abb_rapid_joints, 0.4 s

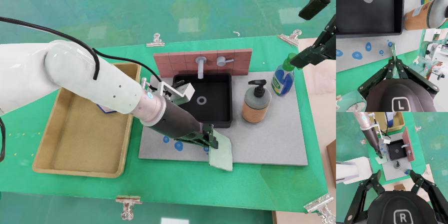R joints 135 -51 -100 70 -59 -80 43, 435 -124 377, 11 42 -90, 97 -24 1, 96. L joints -85 59 91 -74 84 46 -121, 349 13 86, 1 -51 -86, 0 -86 51, 5. Camera 142 -2 700, 43 22 -88, 11 -98 -19
T_ROB_R: MoveAbsJ [135.2,-50.9,-99.6,69.7,-59.4,-80.2,43.2], vmax, fine, tool0;
T_ROB_R: g_MoveTo 95.5;
T_ROB_L: MoveAbsJ [-84.5,59.5,91.0,-73.7,83.7,46.2,-121.0], vmax, fine, tool0;
T_ROB_L: g_MoveTo 5.4;

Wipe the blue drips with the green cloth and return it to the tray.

T_ROB_R: g_MoveTo 95.8;
T_ROB_L: MoveAbsJ [-84.2,52.6,88.9,-71.6,78.9,49.8,-111.9], vmax, fine, tool0;
T_ROB_L: g_MoveTo 0.0;
